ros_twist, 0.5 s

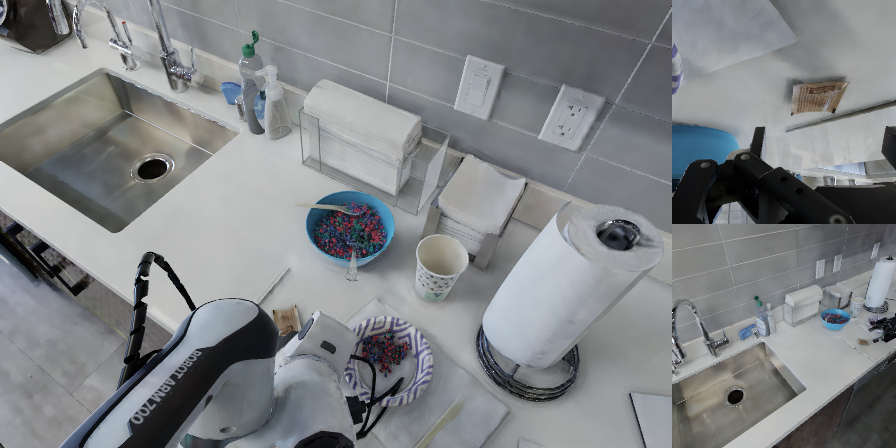R 504 -199 50, 48 57 -67, -76 65 1, 85. Camera 290 -451 724, 51 36 -78, 58 -81 0

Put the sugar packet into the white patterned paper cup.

twist: {linear: {x: 0.007, y: 0.010, z: -0.031}, angular: {x: 0.00, y: 0.00, z: 0.00}}
gripper: {position: 0.056}
